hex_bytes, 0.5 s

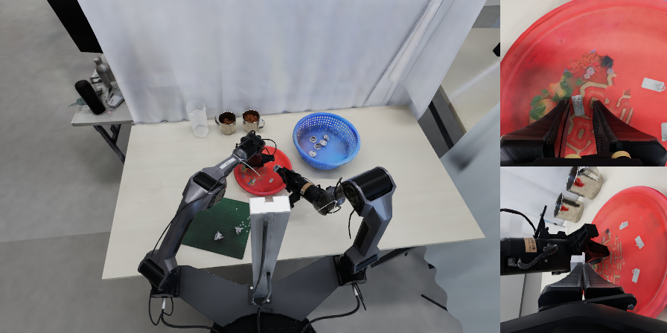R 115 854 512, -56 35 75, 49 87 -4, 2. L 16 951 602, 0 98 21, 100 -1 7, 26. Camera 972, 0 85 53, 100 0 0

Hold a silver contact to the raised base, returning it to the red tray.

800800800800800800FFF7787926E37F67D37FEFFF
